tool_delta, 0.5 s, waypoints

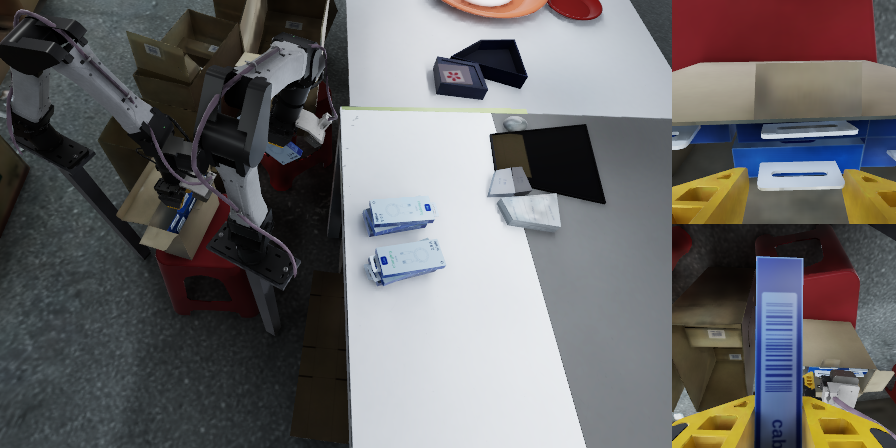R -85 731 632, -27 96 1, -16 -4 -99, 18. L -350 934 582, 0 100 -8, -25 -8 -97, 46. Camera 865, 6 87 48, 100 -7 0

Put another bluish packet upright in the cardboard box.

R486503494504495501495 L489490359484523451513
